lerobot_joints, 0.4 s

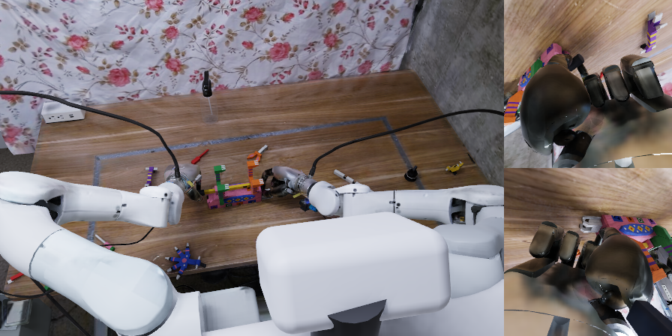R joints -8 -55 -89 -114 24 -30 -25, 534 -17 37, 7 71 -70, -98 19 9, 0, tips 7 -168 230, 6 -172 232, 9 -149 145, 31 -152 139, 49 -153 126. L joints -43 55 141 -123 -25 43 29, 531 170 67, 5 -20 -98, 99 16 2, 14, tips -29 160 222, -30 185 221, -17 158 128, 3 162 122, 21 171 111. Camera -174 120 1060, 61 -9 -78, -15 -99 0
{"right_j1.pos": -7.6, "right_j2.pos": -55.2, "right_j3.pos": -88.7, "right_j4.pos": -113.6, "right_j5.pos": 23.6, "right_j6.pos": -30.2, "right_j7.pos": -25.4, "right_grip.pos": 0, "right_thumb_x.pos": 7.0, "right_thumb_y.pos": -168.1, "right_thumb_z.pos": 230.0, "right_index_x.pos": 6.1, "right_index_y.pos": -172.3, "right_index_z.pos": 232.4, "right_middle_x.pos": 9.1, "right_middle_y.pos": -149.4, "right_middle_z.pos": 144.8, "right_ring_x.pos": 30.7, "right_ring_y.pos": -152.3, "right_ring_z.pos": 138.6, "right_little_x.pos": 49.4, "right_little_y.pos": -152.8, "right_little_z.pos": 126.1, "left_j1.pos": -43.2, "left_j2.pos": 55.1, "left_j3.pos": 141.1, "left_j4.pos": -123.2, "left_j5.pos": -25.3, "left_j6.pos": 42.7, "left_j7.pos": 28.8, "left_grip.pos": 14, "left_thumb_x.pos": -29.4, "left_thumb_y.pos": 159.8, "left_thumb_z.pos": 222.4, "left_index_x.pos": -30.0, "left_index_y.pos": 184.8, "left_index_z.pos": 221.3, "left_middle_x.pos": -17.0, "left_middle_y.pos": 158.5, "left_middle_z.pos": 127.7, "left_ring_x.pos": 3.2, "left_ring_y.pos": 162.2, "left_ring_z.pos": 122.0, "left_little_x.pos": 20.6, "left_little_y.pos": 171.1, "left_little_z.pos": 110.9}

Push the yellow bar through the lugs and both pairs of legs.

{"right_j1.pos": -7.6, "right_j2.pos": -55.2, "right_j3.pos": -88.7, "right_j4.pos": -113.5, "right_j5.pos": 23.6, "right_j6.pos": -30.2, "right_j7.pos": -25.4, "right_grip.pos": 0, "right_thumb_x.pos": 7.0, "right_thumb_y.pos": -168.0, "right_thumb_z.pos": 230.1, "right_index_x.pos": 6.1, "right_index_y.pos": -172.1, "right_index_z.pos": 232.3, "right_middle_x.pos": 9.1, "right_middle_y.pos": -149.4, "right_middle_z.pos": 144.8, "right_ring_x.pos": 30.7, "right_ring_y.pos": -152.3, "right_ring_z.pos": 138.6, "right_little_x.pos": 49.4, "right_little_y.pos": -152.8, "right_little_z.pos": 126.1, "left_j1.pos": -41.4, "left_j2.pos": 53.1, "left_j3.pos": 138.9, "left_j4.pos": -123.3, "left_j5.pos": -27.2, "left_j6.pos": 45.0, "left_j7.pos": 29.9, "left_grip.pos": 0, "left_thumb_x.pos": -29.6, "left_thumb_y.pos": 159.3, "left_thumb_z.pos": 222.6, "left_index_x.pos": -29.8, "left_index_y.pos": 184.4, "left_index_z.pos": 221.2, "left_middle_x.pos": -17.0, "left_middle_y.pos": 158.5, "left_middle_z.pos": 127.7, "left_ring_x.pos": 3.2, "left_ring_y.pos": 162.1, "left_ring_z.pos": 122.0, "left_little_x.pos": 20.6, "left_little_y.pos": 171.1, "left_little_z.pos": 110.9}
